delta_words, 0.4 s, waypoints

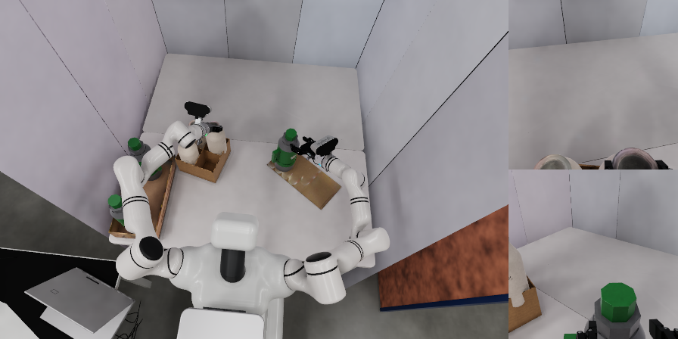R 214 1072 679, -48 47 74, 84 1 54, 62. L -153 1082 765, 20 74 65, 96 -1 -28, 52. Camera 1354, 2 89 46, 100 -2 0

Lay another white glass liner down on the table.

R tipaway 0 open 1 L left 2 up 93 away 4 tipaway 1 close 41
